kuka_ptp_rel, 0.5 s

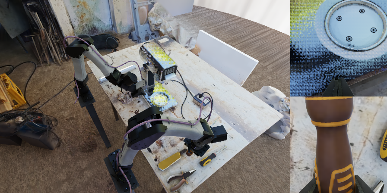R joints -22 107 77 -53 -7 -32, 352 -430 88, 17 6 -98, 18 -98 -3, 29. L joints -46 103 48 10 -17 -14, 340 29 73, 69 -29 -66, -40 -91 -2, 0. Camera -10 -547 841, 34 55 -76, 85 -53 0

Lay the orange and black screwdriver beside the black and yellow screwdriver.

R: PTP_REL {A1 0.30, A2 4.72, A3 4.87, A4 -1.74, A5 2.64, A6 3.38}
R: GRIP(0.0)
L: PTP_REL {A1 0.06, A2 0.02, A3 -0.01, A4 -0.11, A5 -0.11, A6 0.48}
